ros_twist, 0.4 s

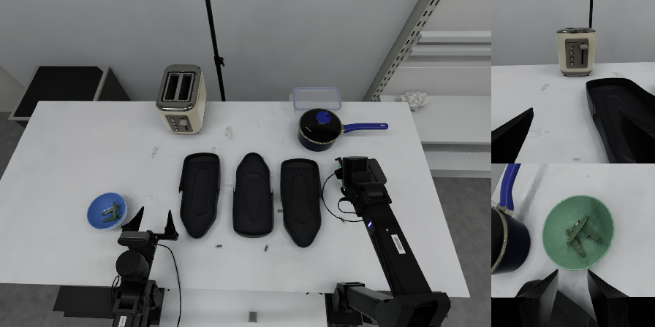R 356 -329 120, 52 -25 -82, -81 -44 -38, 34. L 244 290 115, 99 -5 -11, -5 -100 1, 88. Camera 22 -22 914, 44 3 -90, 1 -100 -3

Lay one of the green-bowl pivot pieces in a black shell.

right_twist: {linear: {x: 0.109, y: -0.031, z: -0.017}, angular: {x: 0.16, y: 0.64, z: -1.18}}
right_gripper: {position: 0.028}
left_twist: {linear: {x: 0.000, y: 0.000, z: 0.000}, angular: {x: 0.00, y: 0.00, z: 0.00}}
left_gripper: {position: 0.088}
